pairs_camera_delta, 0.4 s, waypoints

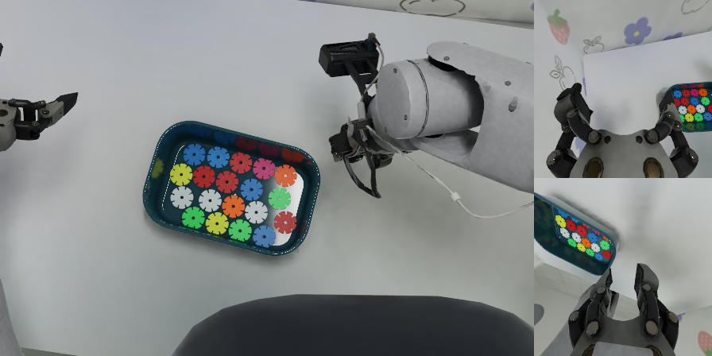R 114 -36 896, -23 18 96, 95 -16 26, 40. L -304 -126 842, 25 -65 71, 95 31 -4, 121. Camera 1020, 0 -19 -98

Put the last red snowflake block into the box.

R: position x=+7 y=-7 z=-1 rotation rx=-0.7 ry=+0.1 rz=+3.6
